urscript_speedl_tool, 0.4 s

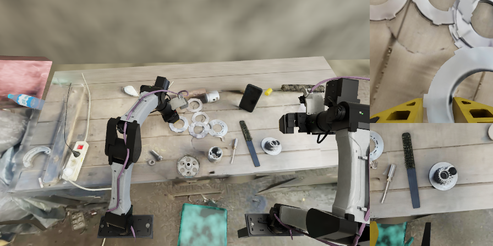R 376 587 356, 0 89 46, 100 0 1, 94. L -60 816 549, 40 91 15, 43 -4 -90, 23. Camera 898, -1 85 53, 100 1 0

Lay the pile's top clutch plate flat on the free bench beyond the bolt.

speedl(in_tool([0.000, 0.000, 0.000, 0.00, 0.00, 0.00]), a=5) # right
rq_move(0) # right
speedl(in_tool([-0.096, -0.033, -0.053, 0.03, -0.01, -0.08]), a=5) # left
rq_move(255) # left
